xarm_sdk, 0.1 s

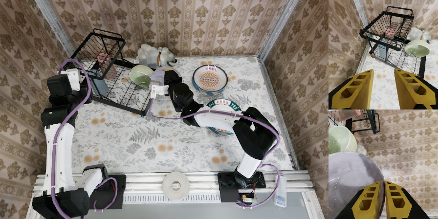R 410 10 276, 95 30 1, 3 -11 99, 6. L 309 356 301, 80 13 -59, 15 -99 -1, 40. Camera -162 8 948, 50 2 -87, -1 -100 -3
right.set_servo_cartesian([409.7, 9.9, 275.9, 89.7, -6.7, 107.3])
right.set_gripper_position(57)
left.set_servo_cartesian([309.3, 356.2, 300.6, -178.8, -54.1, 7.8])
left.set_gripper_position(348)

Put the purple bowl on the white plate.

right.set_servo_cartesian([418.2, -32.5, 279.6, 91.1, -22.1, 101.2])
right.set_gripper_position(0)
left.set_servo_cartesian([309.3, 356.2, 300.7, -178.8, -54.1, 7.8])
left.set_gripper_position(352)
